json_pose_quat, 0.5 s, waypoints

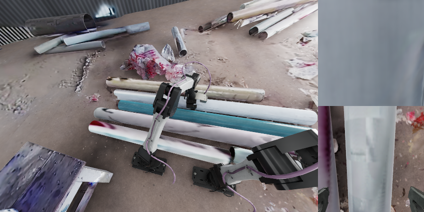R 129 -507 123, -2 -25 -97, -100 2 1, 90. L 443 -43 41, 3 -27 -96, -100 0 -3, 90. Camera -80 1 733, 54 24 -81, 24 -96 -12
{"right": {"position": [0.129, -0.507, 0.123], "rotation": [0.094, 0.694, -0.709, 0.085], "gripper": 0.090}, "left": {"position": [0.443, -0.043, 0.041], "rotation": [0.083, 0.700, -0.701, 0.107], "gripper": 0.090}}

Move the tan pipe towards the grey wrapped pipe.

{"right": {"position": [0.129, -0.507, 0.124]}, "left": {"position": [0.444, -0.042, 0.050], "rotation": [0.083, 0.701, -0.700, 0.107], "gripper": 0.063}}
